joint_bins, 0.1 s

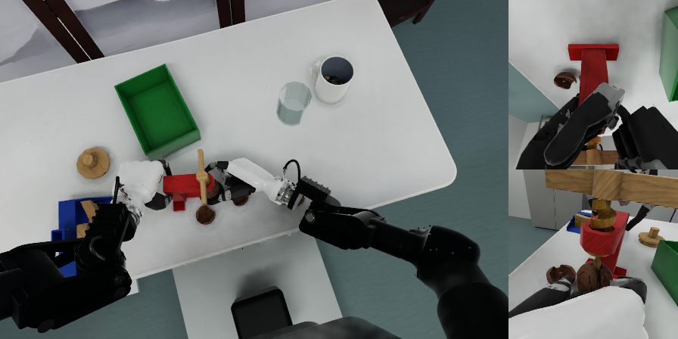R joints 27 -6 26 64 -81 -15 15, 383 40 44, -14 96 -25, 98 17 11, 56, tips -18 129 189, -12 191 187, -25 143 149, -46 147 143, -68 151 138. L joints -96 30 35 -109 58 25 40, 396 114 97, -8 -49 -87, 98 -18 1, 36, tips 44 115 189, 44 188 193, 49 130 148, 69 135 140, 89 138 129. Camera 191 -17 810, 26 -7 -96, -26 -96 0

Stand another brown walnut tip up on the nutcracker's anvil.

128 127 128 128 128 128 128 166 128 128 128 128 128 128 128 128 128 128 128 128 128 128 128 128 128 128 128 128 128 128 46 128 128 128 128 128 128 128 128 128 128 128 128 128 128 128
